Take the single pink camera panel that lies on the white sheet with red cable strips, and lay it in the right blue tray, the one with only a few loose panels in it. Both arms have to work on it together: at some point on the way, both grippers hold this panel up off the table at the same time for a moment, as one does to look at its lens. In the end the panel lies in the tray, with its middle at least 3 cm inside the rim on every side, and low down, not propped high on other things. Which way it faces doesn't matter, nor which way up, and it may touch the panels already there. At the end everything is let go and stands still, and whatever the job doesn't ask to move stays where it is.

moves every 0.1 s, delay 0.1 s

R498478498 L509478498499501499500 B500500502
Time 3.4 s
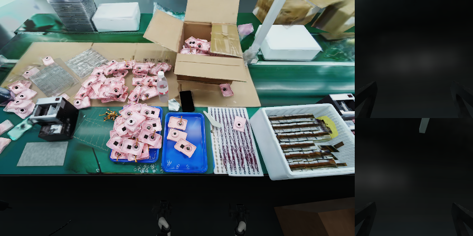C561 R610800235513566574598483499089e596747118 L474799241493566575598517494089e478748123

R496455497500500501500 L519456496499503499500
R495441499502500502500 L524442499501504499500
R497444497 L524448495499504499500
R501446496501502501500 L523449494499503499500
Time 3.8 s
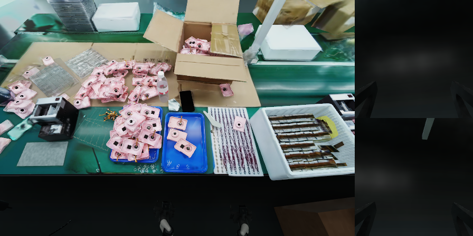C561 R606783234510567574599485500089e598747117 L481782239496567574598515491089e477748122

R499446496 L523445497500503499500e505497511
R499442498 L524444497500503499500
R498441499502501501500 L527444498500504498500
R498441499e495493519 L528443498500505498500
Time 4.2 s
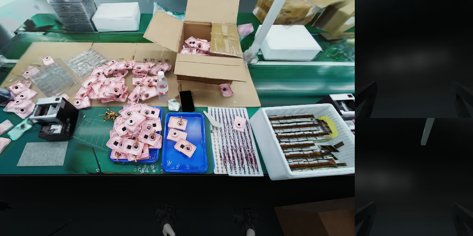C561 R604762232510567573599487499089e599746119 L488761237499569572598514488089e478746127

R497441498502501502500 L527443498500504498500
R494441499502501503500 L527442498500504498500
R496440499502501502500 L526443499503506498500
R496463501 L511462498500502500500
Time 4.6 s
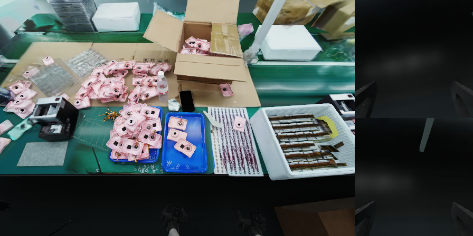C561 R602740230509567574599489498089e598741127 L500739235507569572598510481089e480740136

R501460499501501501500 L507463498502502501500
R502472498 L507473497500501500500
R504482500 L505484497496499501500
R501470499 L511474497499502500500
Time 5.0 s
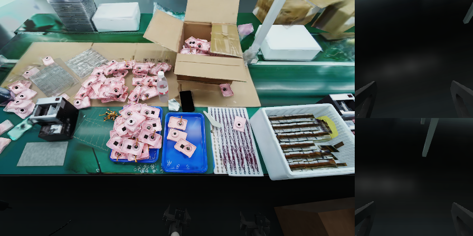C561 R601728230507566575600490499089e600732129 L503727235509568573597510479089e480731138

R500477497 L510477495497500500500
R497459499501501501500 L515464496501503499500
R498468500e492472499 L512474496499502500500
R499481501 L506483496496499501500
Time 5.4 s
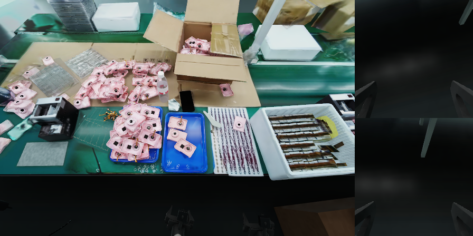C561 R601719229508566574600490498089e599723128 L507718234511568572597509477089e481722138

R496470499 L511472497499501499500
R495475498 L510477495496500500500
R496458499502500502500 L515465496501503499500
R497468500 L512473496499502500500
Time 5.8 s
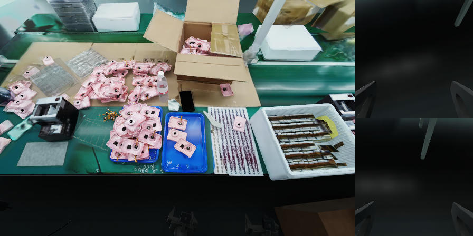C561 R600711228508566574600491498089e597715126 L510710233513569572597508476089e483712137

R499482500 L506483496496499501500
R499472498 L511473496499502500500
R498477497 L510476495496500500500
R496458499501501501500 L515464496501503499500
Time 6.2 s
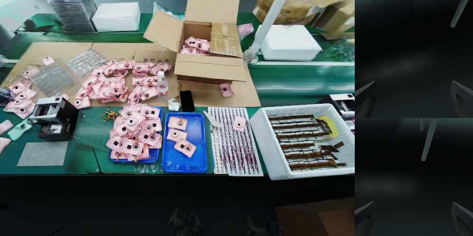C561 R599703227507566575600493498089e597706125 L513702232514569571596507474089e485703137

R498468500e491471500 L512472496499502500500
R499481501 L505484496496499501500
R495470499 L511473497499501499500
R496476498 L511476495496500500500
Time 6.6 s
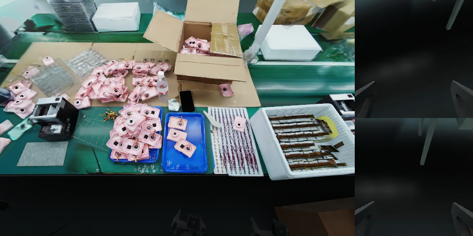C561 R598693227508565575600492496089e595697125 L517693232516570570596506472089e487693137

R496458499501500502500 L515464496501503499500
R497468500 L510472496499501500500
R498481501 L506484496496499501500
R498469499 L511473496499502500500
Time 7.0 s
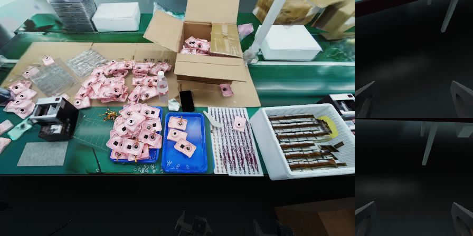C561 R597683226506565576600494497089e594687124 L521683231518570569595505471089e489684136

R498477497 L510476495497501501500
R496459499501500501500 L515464496501503499500
R497468500 L511471497499501500500
R500481500 L505483496496499501500
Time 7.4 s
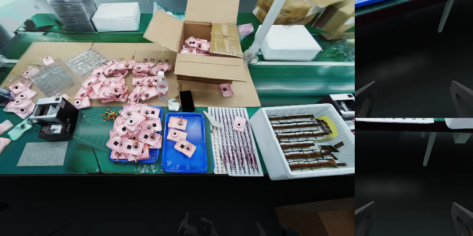C561 R596674225505566575600495497089e593678123 L525674230520570568595504468089e491674136

R498469499501501501500e492471497 L511472496499501500500
R498477497e491473495 L510476495497501500500
R494459499 L515464497501503499500
R496470499 L509471497497500501500
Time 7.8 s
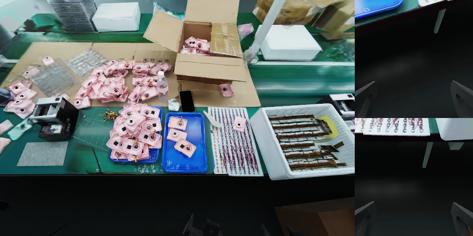C561 R595666224506566575600496496089e591669122 L529665229521571567594503467089e493665136

R496459498501500502500 L515464498501502499500
R497469499 L510472498499501500500
R499482500 L506484496496500501500
R498470499 L509475508495500501500
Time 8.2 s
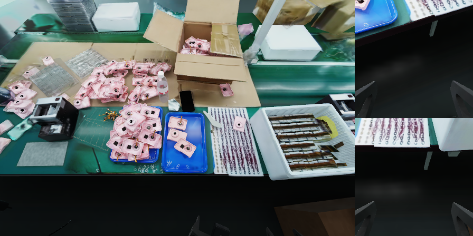C561 R594655224504565576600497497089e590660122 L533655228523571566594502465089e495654137

R495454496499500501500 L518460519496502500500
R495449499 L516459524
R502459501503502501500 L509470522
R503478499 L504489516499501500500
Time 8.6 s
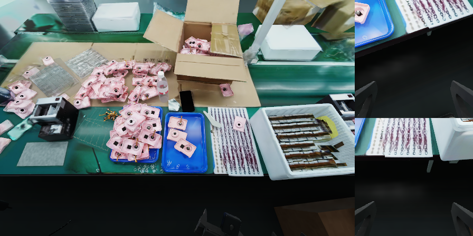C561 R591641223502564577600499498089e591650123 L538645235524573563593501464089e498641143

R502485498 L502495512
R501486499 L501492511
R501488499 L502491510e505485501
R500490499 L502495508e508490500
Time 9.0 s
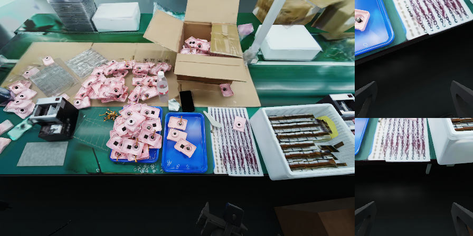C561 R592636222503564577600499497089e591645123 L539643240524575562593501463089e498633146

R501490500 L505494506
R500491500 L506497505500502498500
R500491500 L503497506
R500493499 L501497505
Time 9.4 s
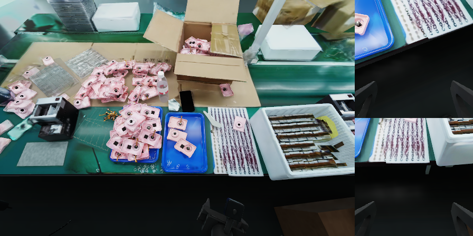C561 R592633222503564577600499496089e591642123 L541642242526574562593500462089e500629146

R499495500 L500497502
R499498500 L499498501e504498499
Le504499498
L502499499
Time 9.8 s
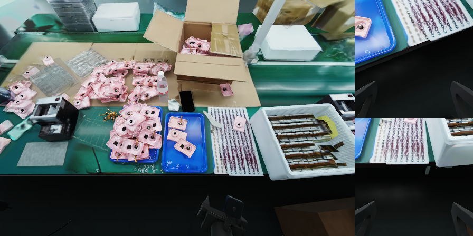C561 R592632222503564577600499496089e590641123 L540641244524574563593501462089e500628146

L503500498
hold
hold
hold
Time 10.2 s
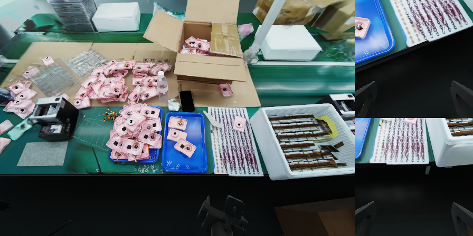C561 R592632222503564577600499496089e590641123 L540642244526574562592500462089e500628146

hold
hold
hold
hold
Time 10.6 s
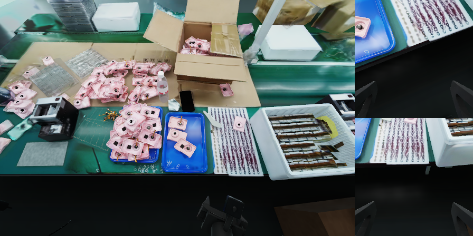C561 R592632222503564577600499496089e590641123 L540642244525574562593500462089e500628146

B504498500
B509496500
B513493500
B516492500
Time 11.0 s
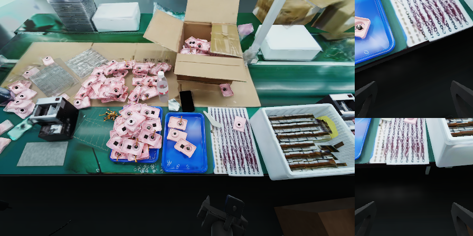C561 R592632223503564577600499496089e590641124 L541642245525574562593500462089e501628147

B517491500
B517491500
B517490500
B517490500
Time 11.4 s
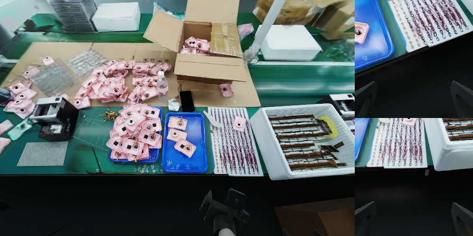C561 R594632227503564577600499496089e593641128 L543642249526574562592500462089e503628151

B517490500
B517491500
B517491500
B517491500
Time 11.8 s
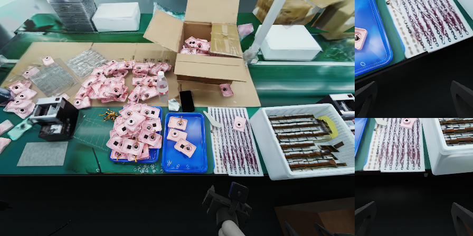C561 R597632231503564577600499496089e595641132 L545642253526574562592500462089e505628155

B517490500
B517490500
B517490500
B517491500
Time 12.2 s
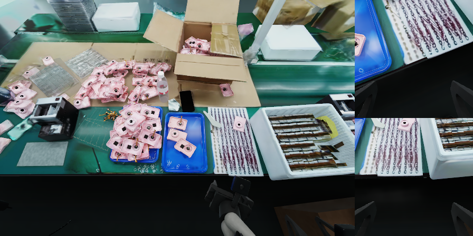C561 R599632236503564577600499496089e598641137 L548642257526574562592500462089e508628160

B517491500
B517491500
B517491500
B518490500
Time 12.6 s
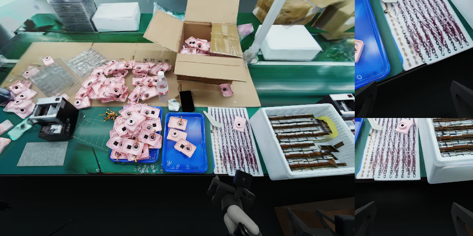C561 R602632240503564577600499496089e600641141 L550642261526574562592500462089e510628164

B518490501
B518490501
B517490500
B517491500
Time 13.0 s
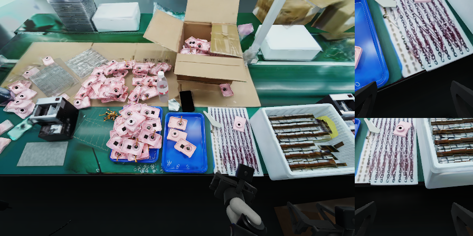C561 R604632244503564577600499496089e603641145 L553642266525574562593500462089e513628168

B517491500
B517491500
B517491500
B517490500
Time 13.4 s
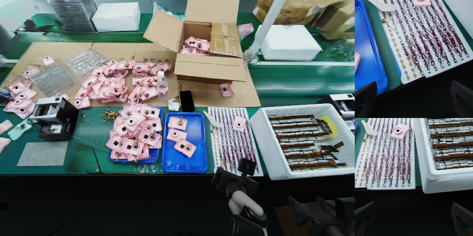C561 R607632249503564577600499496089e605641150 L555642270525574562593500462089e515628173

B517490500
B517490500
B517490500
B517491500
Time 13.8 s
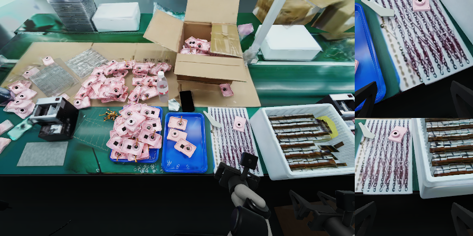C561 R609632253503564577600499496089e608641154 L558642274525574562593500462089e518628177

B517491500
B517491500
B517491500
B517490501
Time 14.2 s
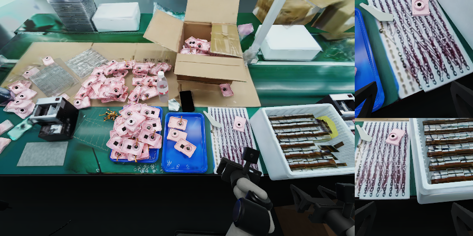C561 R612632257503564577600499496089e610641158 L560642279525574562593500462089e520628181

B517490501
B517490500
B517491500
B518491500
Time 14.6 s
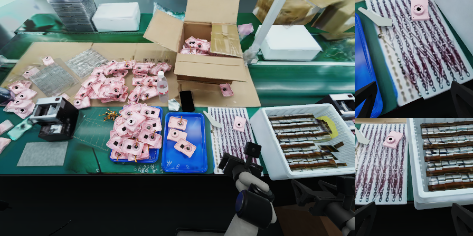C561 R614632262503564577600499496089e613641163 L563642283525574562593500462089e523628186

B517491500
B517490500
B517490500
B517490500
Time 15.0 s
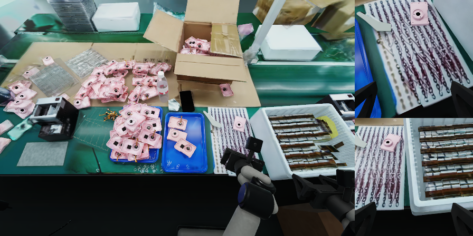C561 R617632266503564577600499496089e615641167 L565642287525574562593500462089e525628190

B517491500
B517491500
B517491500
B518490500
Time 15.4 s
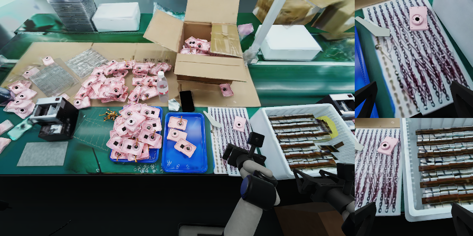C561 R619632270503564577600499496089e618641171 L568642292525574562593500462089e528628194

B518490500
B518490500
B517491500
B517491500
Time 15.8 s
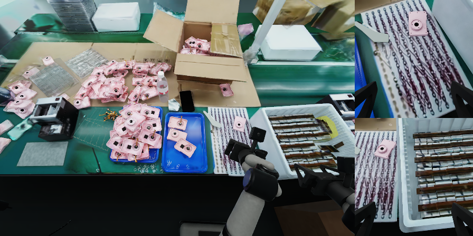C561 R622632275503564577600499496089e620641176 L570642296525574562593500462089e530628199

B517491500
B517490500
B517490501
B517490501
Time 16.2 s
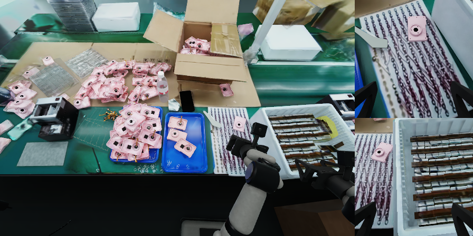C561 R624632279503564577600499496089e623641180 L573642300525574562593500462089e533628203

B517491500
B517491500
B517491500
B517490500
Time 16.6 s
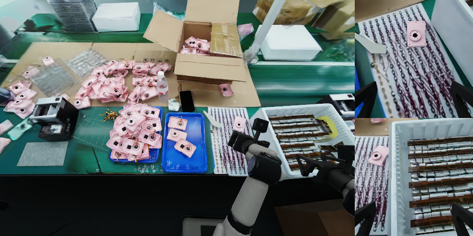C561 R626632283503564577600499496089e625641184 L575642305525574562593500462089e535628207

B517490500
B517490500
B517491500
B517491500
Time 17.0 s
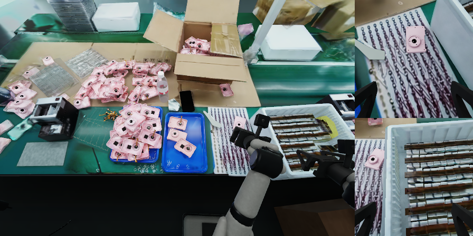C561 R629632288503564577600499496089e628641189 L578642309525574562593500462089e538628211

B517491500
B517491500
B517490500
B517490500
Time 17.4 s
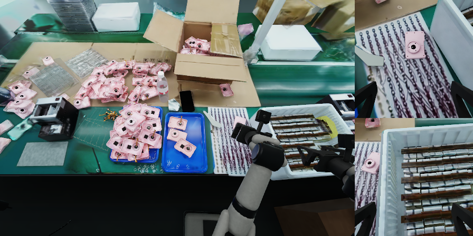C561 R631632292503564577600499496089e630641193 L580642313525574562593500462089e540628216

B517490500
B518490500
B518491500
B517491501
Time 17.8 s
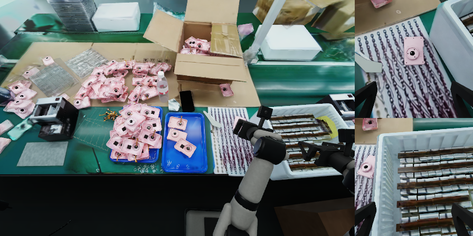C561 R634632296503564577600499496089e633641197 L583642318525574562593500462089e543628220

B517491501
B517491500
B517490500
B517490500
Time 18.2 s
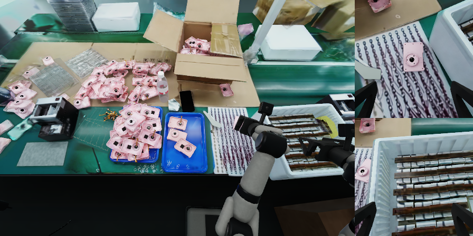C561 R636632301503564577600499496089e635641202 L585642322525574562593500462089e545628224

B517490500
B517491500
B513493500
B508495500
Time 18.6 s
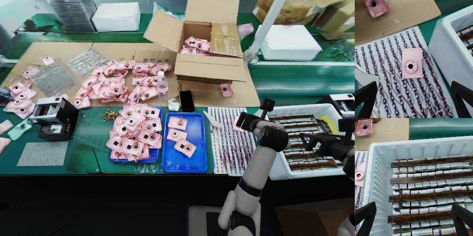C561 R639632305503564577600499496089e637641206 L587642326525574562593500462089e547628228

B504497500
hold
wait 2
R500499499501495501500 L501514504497499501492
R499499497503489503500 L502528508494499502492
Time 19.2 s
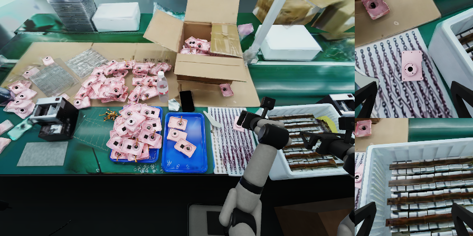C561 R639632306502564577600500498089e640641206 L588642327525574562593500462087e549628230

R502498496504488503500 L502535510493499502500
R502500496501493501500 L500517508497499501500
R500500497501492501500 L501514509498499501500
R498499497503489503500 L502523511496499501500
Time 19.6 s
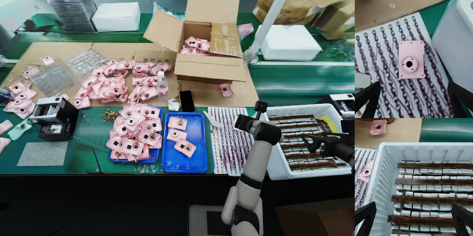C561 R639632305489561578599503512089e649639202 L589655330522580556593500463081e550626232

R503499496503489502500 L501531510494499502500
R501501496501492501500 L501519507497499501500
R501500497502494501500 L503510508499499500500e510492505
R499499497502494502500 L502511508498499500500
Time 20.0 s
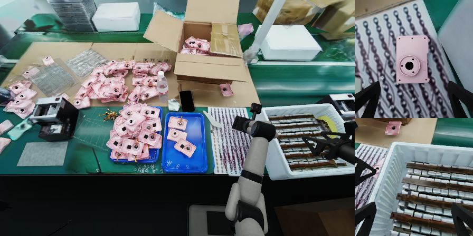C561 R639632304477558578597506525089e658637197 L590666333520584551594500465081e553622234

R501500497501494501500 L502514505497500501500
R499498498502495501500e521488492 L501510505498500501500
R501499499501496501500e520487492 L501505506
R505502499500498500500 L501503505499499500500
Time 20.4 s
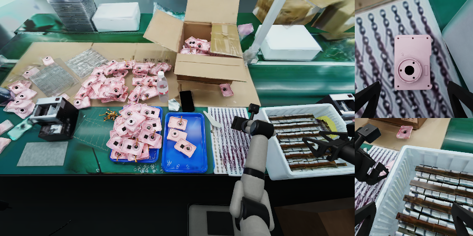C561 R637631303468555577594507533089e663634194 L590671334518586548594500465081e555619236

R503501499500498500500 L501504504
R499500498501497501500 L501503505
R500499499501497501500e512491495 L501503504499500500500
Re513490495 L500504503
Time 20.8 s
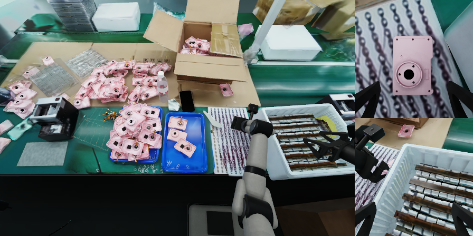C561 R637631303465555576593508537089e667632192 L591674335518587547594499466081e557617238

R503500500 L500500504
R502499500 L501498503
R501499500 L500497502
R501499500 L500497501
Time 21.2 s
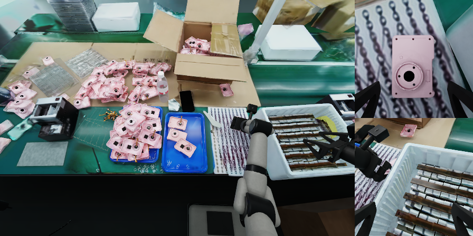C561 R638632302464555576592508538089e669630191 L591675336518587546594499466081e557615239

L499498501
R501498501
hold
L499498501
L500507503
L501516504
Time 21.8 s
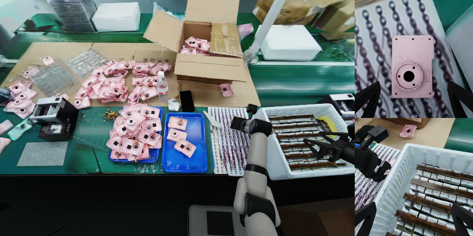C561 R638632302465555576592508538089e669630191 L591676336518587546594499466081e558615239

L503517501
L503510500
Re507493498 L503502502
Re508492498 L502501501
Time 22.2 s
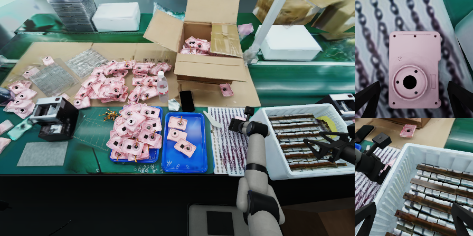C561 R638632303465554576592508537089e670630191 L591682337517587546594499466081e559612241

L502500501500501500468
L502499500500500500468
L502498500500500500483
L502499499500500500490
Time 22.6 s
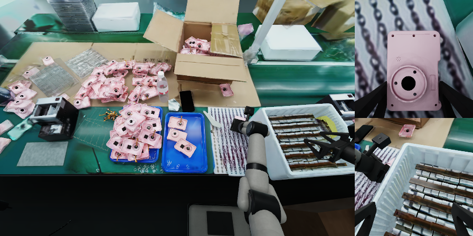C561 R638632303465555576593507537089e671629191 L591682337517587546594499466060e559611241

L501499499500500500490
L501499500500500500490
R497500500502493502500 L500492500
R495499500503486504500 L501484499
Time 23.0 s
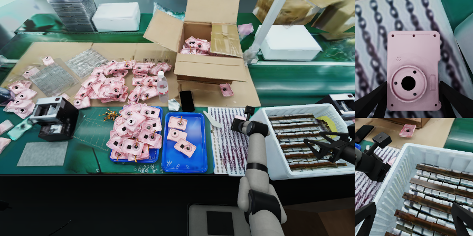C561 R637631303463553576592508539089e672628191 L591682337518587546594499466060e559611241

R497502500503485503500 L501475500500508500490
R498502501503486502500 L497475500500516501490
R493501501503485502500 L491474498500518501490
R491502502503485503500 L487465501501518501490
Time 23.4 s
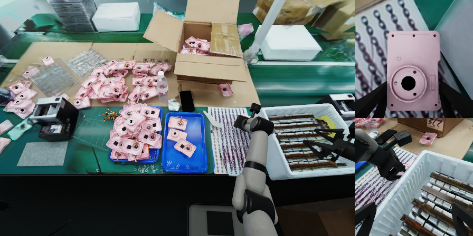C561 R635631303445547569581510558089e678622189 L593673336525587543587498452060e553612241

R485502502503484503500 L487464499500519500490
R483499505504485503500 L483465498500518501490
R476498507505485503500 L478468495501518502490
R472499508505485503500 L476470493501518501490
